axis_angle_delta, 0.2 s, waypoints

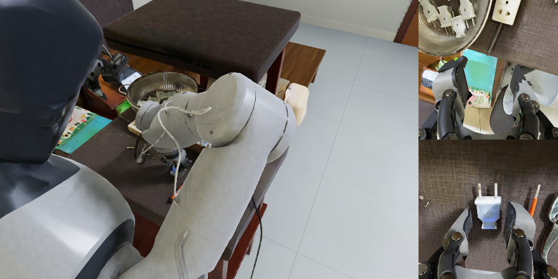R 380 -11 18, 27 8 -96, -1 -100 -9, 44. L 458 285 151, 29 -22 -93, -95 -15 -26, 53. Camera -81 -367 714, 62 33 -71, 47 -88 0

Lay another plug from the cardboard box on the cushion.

right position: 0.2 -0.2 0.1; rotation: -0.81 -0.58 0.08 1.1; gripper: 4.5
left position: 0.0 -0.1 0.0; rotation: 0.20 -0.70 -0.68 0.6; gripper: 5.3
